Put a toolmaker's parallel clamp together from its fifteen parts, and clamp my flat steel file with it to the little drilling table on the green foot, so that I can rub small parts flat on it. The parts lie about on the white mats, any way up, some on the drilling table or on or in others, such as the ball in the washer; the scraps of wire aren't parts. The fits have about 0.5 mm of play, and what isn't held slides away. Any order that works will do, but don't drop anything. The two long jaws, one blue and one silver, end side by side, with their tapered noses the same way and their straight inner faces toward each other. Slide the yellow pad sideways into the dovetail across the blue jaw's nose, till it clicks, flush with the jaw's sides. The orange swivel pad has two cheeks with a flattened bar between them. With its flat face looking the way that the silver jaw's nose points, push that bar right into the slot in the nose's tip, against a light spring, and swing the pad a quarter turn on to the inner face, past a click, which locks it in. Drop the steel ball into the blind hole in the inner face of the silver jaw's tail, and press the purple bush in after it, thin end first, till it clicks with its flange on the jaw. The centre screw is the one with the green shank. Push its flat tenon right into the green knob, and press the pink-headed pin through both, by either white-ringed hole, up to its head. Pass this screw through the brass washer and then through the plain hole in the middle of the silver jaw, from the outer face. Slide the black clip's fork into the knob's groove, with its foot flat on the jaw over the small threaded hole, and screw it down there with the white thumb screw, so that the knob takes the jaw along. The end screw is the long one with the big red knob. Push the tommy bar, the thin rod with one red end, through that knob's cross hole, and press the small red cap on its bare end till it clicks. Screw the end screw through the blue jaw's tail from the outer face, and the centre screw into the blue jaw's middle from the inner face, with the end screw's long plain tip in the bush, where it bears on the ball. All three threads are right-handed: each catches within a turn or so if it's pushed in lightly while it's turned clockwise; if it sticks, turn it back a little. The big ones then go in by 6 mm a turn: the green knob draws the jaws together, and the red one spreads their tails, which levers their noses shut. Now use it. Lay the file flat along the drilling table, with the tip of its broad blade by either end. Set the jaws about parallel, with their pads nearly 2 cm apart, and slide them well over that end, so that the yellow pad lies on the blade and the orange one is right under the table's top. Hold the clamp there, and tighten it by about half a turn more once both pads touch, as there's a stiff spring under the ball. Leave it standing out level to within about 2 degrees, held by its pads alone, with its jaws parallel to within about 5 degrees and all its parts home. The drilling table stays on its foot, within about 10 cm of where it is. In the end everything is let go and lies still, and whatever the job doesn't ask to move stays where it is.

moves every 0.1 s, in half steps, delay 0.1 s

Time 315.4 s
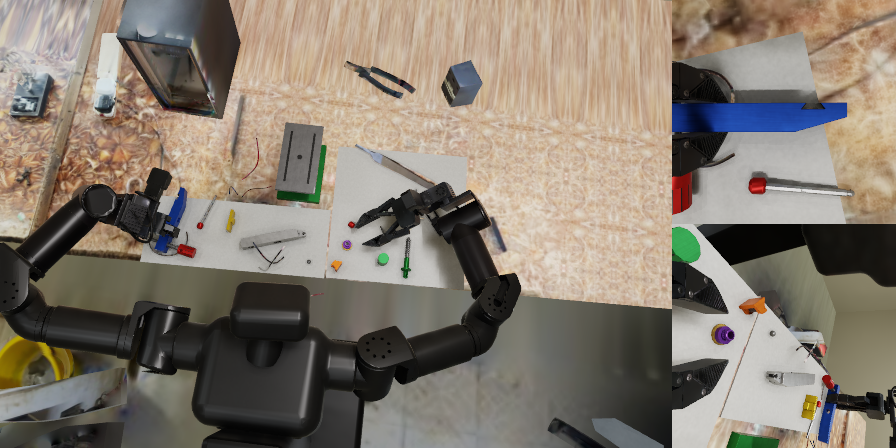C574 R515847341416544468464499593047e584802281 L382855347501600508595501469026e335767288

hold
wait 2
L500504498
L500506498
L500508498
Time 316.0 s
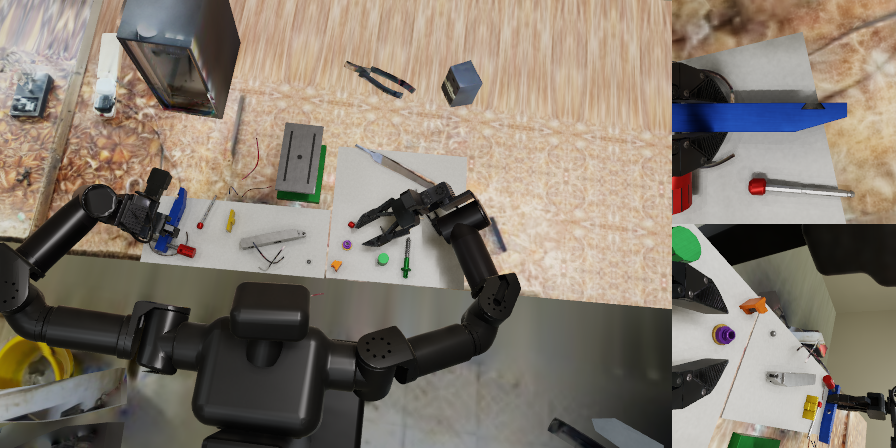C574 R515848341416544467464500593047e584802281 L382855347501600508595502469026e335767288

L500510498
L502510498
L502510498
L502510498
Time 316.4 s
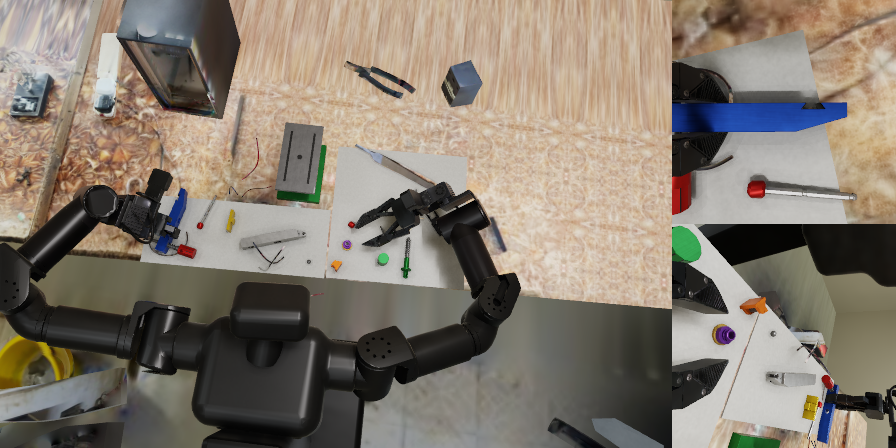C574 R515848341416544467464500593047e584802281 L382857347501600508595502469026e335768288

L500512498
L500500500
L500500500
hold
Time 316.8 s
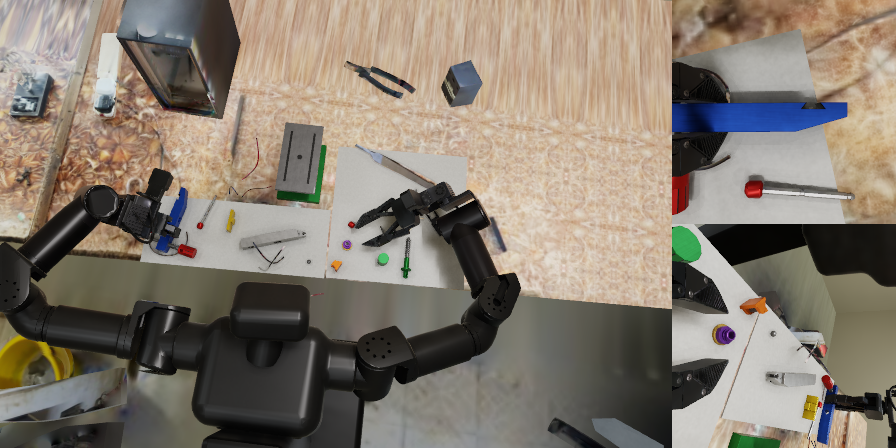C574 R515848341416544467464500593047e584802281 L382857347501600508595502469026e335768288

hold
hold
hold
L500502500502500500516
L500502500502500500516
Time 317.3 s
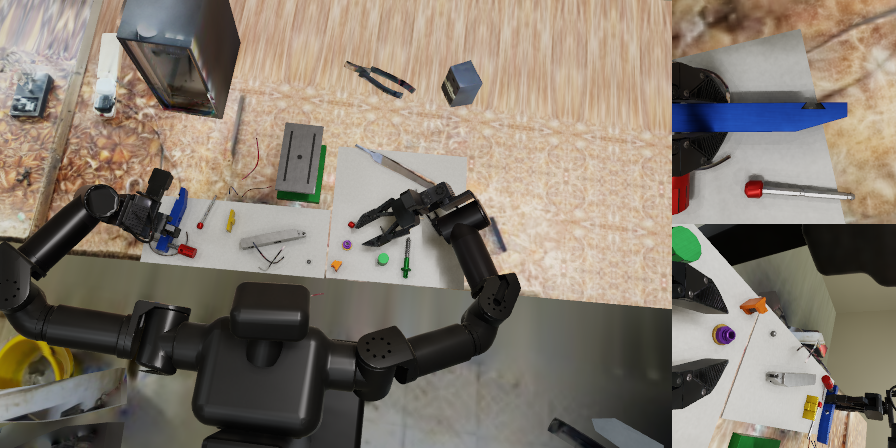C574 R515848341416544467464500593047e584802281 L382857347501600508595502469026e335768289

L500500498500500500514
L500500500500500500506
hold
hold
